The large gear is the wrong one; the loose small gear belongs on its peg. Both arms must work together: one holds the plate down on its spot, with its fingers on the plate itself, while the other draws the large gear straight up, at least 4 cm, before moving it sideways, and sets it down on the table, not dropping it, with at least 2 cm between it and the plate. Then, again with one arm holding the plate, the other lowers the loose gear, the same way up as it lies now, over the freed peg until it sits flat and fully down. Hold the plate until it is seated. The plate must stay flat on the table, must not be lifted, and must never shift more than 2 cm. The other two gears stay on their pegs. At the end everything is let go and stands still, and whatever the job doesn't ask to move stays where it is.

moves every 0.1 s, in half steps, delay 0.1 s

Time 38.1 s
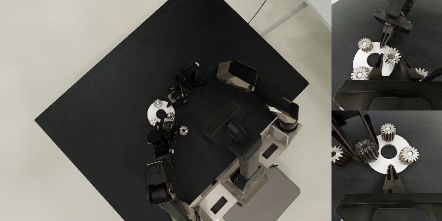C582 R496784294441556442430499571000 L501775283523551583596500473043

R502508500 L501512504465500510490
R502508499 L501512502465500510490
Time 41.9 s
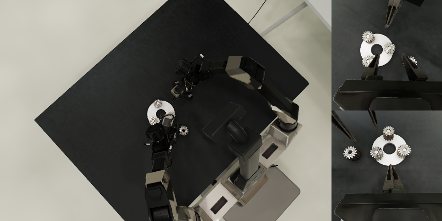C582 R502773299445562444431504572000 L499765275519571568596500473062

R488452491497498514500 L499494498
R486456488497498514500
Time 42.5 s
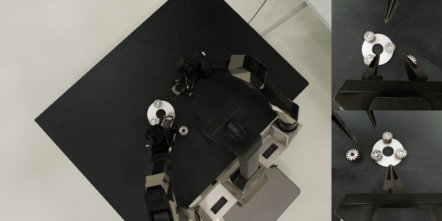C582 R502768299443559444431502572000 L499764275519571568596500473062

R497488495
R499494498
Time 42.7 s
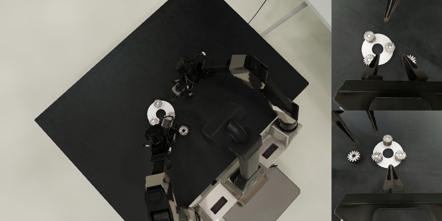C582 R501767299442558443430501572000 L499764274519571568596500473062

hold
hold
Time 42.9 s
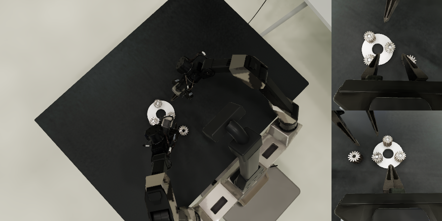C582 R501766299442558443430501572000 L499764274519571568596500473062

hold
hold
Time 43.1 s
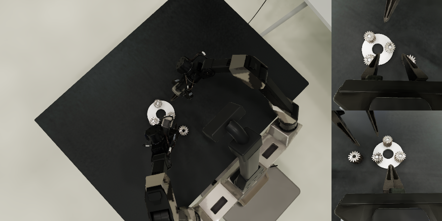C582 R501766299442558443430501572000 L499764274519571568596500473062

hold
hold
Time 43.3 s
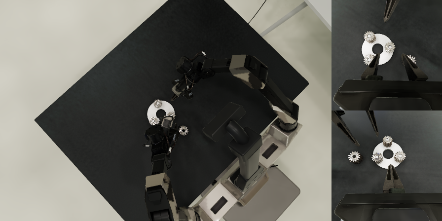C582 R501766299442558443430501572000 L499764274519571568596500473062

hold
hold
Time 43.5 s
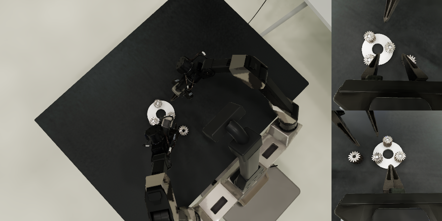C582 R501766299442558443430501572000 L499764274519571568596500473062

hold
hold
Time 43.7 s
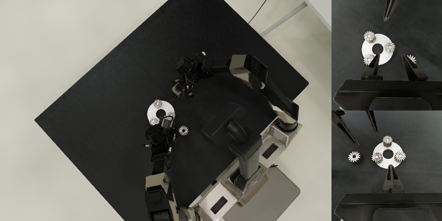C582 R501766299442558443430501572000 L499764274519571568596500473062

hold
hold
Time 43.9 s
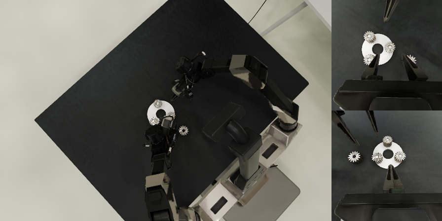C582 R501766299442558443430501572000 L499764274519571568596500473062

done
